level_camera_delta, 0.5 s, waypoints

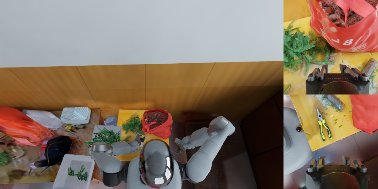R 296 1540 390, -15 98 8, 42 0 91, 48. L -28 1628 557, 28 77 58, 90 0 -43, 34. Camera 1658, -2 83 56, 100 3 0

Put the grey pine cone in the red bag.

R500500500500500500499 L513545538500500500501
